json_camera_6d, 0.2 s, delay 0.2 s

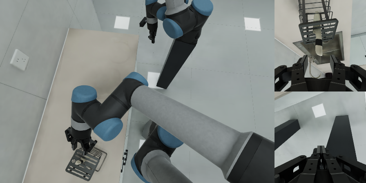R 124 -394 1100, 13 59 80, 42 -76 49, 1. L -243 244 601, -26 83 50, 91 38 -16, 43. Camera 1371, 0 -27 -96
{"right": {"position": [0.124, -0.394, 1.100], "rotation": [-0.898, -0.270, 0.348, 0.420, -0.762, 0.492], "gripper": 0.001}, "left": {"position": [-0.243, 0.244, 0.601], "rotation": [0.327, -0.417, 0.848, 0.910, 0.382, -0.163], "gripper": 0.043}}

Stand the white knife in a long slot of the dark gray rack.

{"right": {"position": [0.124, -0.393, 1.100], "rotation": [-0.898, -0.269, 0.349, 0.420, -0.762, 0.493], "gripper": 0.000}, "left": {"position": [-0.241, 0.235, 0.595], "rotation": [0.326, -0.422, 0.846, 0.910, 0.384, -0.159], "gripper": 0.043}}
